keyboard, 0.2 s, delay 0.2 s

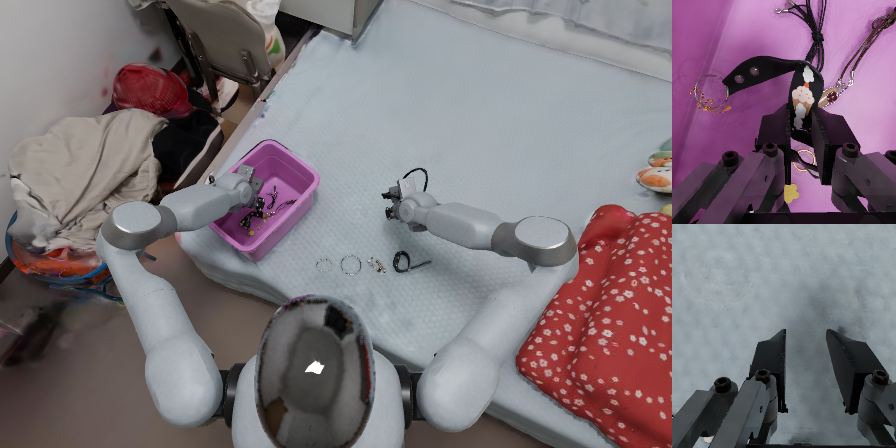R 216 1224 614, -7 91 41, 98 -2 22, 28. L -240 1271 654, 11 94 31, 95 -1 -31, 15. Camera 1337, 2 91 42, 100 -2 0

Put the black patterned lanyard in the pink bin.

L> a1 f6 x15
